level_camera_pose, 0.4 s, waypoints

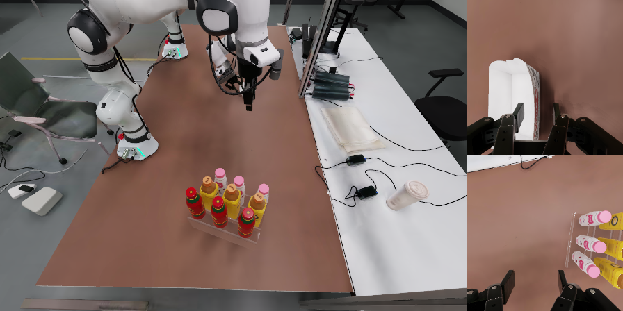R 62 473 583, 9 100 -2, -20 0 -98, 62. L 48 900 1255, 56 81 -18, -82 57 0, 39. Camera 930, 0 80 59, 100 0 0
R515618396509600498480500402062 L512725564556581482418557500039

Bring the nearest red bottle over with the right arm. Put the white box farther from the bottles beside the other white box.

R500623375524597495481500402062 L510722565556581484418557500040
